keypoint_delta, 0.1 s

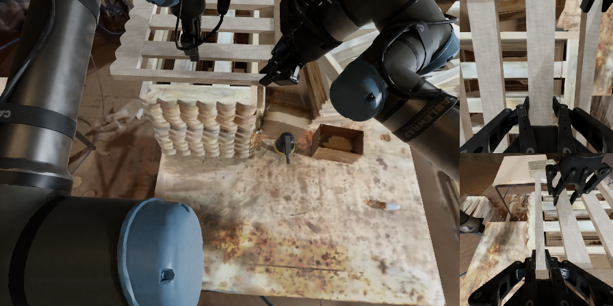R 73 481 407, -59 81 3, 6 0 100, 23. L -96 489 502, 0 100 0, -5 0 -100, 51. Camera 829, -2 91 41, 100 2 0

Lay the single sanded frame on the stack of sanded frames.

R500501507500499523498499478 L500500509502499540498499460
